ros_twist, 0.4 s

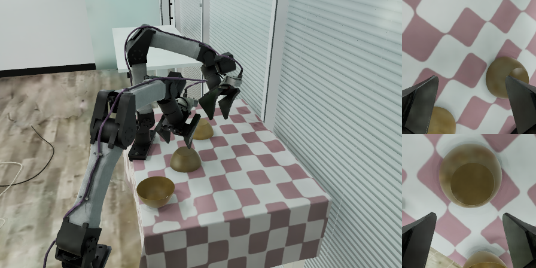R 166 193 109, 23 39 -89, 91 -42 5, 86. L 302 316 155, 42 -61 -67, -59 -75 32, 86. Camera 336 -804 725, -8 86 -50, 100 9 0

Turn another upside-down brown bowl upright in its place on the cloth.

right_twist: {linear: {x: 0.009, y: 0.016, z: -0.023}, angular: {x: 0.06, y: 0.00, z: 0.02}}
right_gripper: {position: 0.087}
left_twist: {linear: {x: 0.009, y: 0.010, z: 0.000}, angular: {x: -0.13, y: 0.02, z: 0.03}}
left_gripper: {position: 0.087}
